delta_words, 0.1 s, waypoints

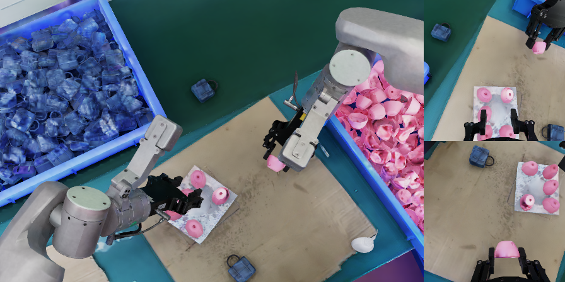R 124 925 283, -36 86 -37, -85 -14 50, 35. L -48 909 220, 51 77 38, 79 -24 -57, 37. Camera 1011, 0 95 32, 100 0 0

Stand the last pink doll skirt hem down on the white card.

R left 23 up 28 near 14 tipnear 2 cw 6 tipleft 7 close 11 L up 29 tipnear 1 ccw 4 tipright 6 open 1
